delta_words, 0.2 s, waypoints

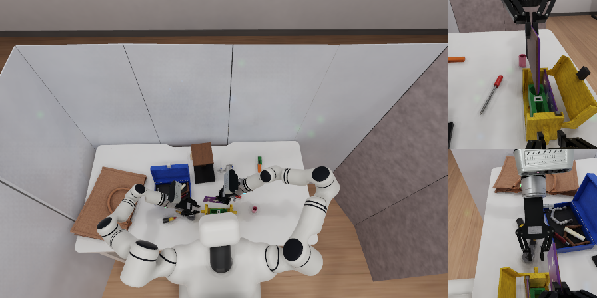R -5 1201 407, -61 79 -2, 2 3 100, 4. L -107 1310 388, 75 66 -1, -2 0 -100, 23. Camera 1395, 2 87 49, 100 -2 0

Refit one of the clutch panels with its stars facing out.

R right 13 down 5 near 2 tipnear 4 cw 3 tipleft 8 close 4 L up 27 away 1 ccw 1 tipright 6 open 1
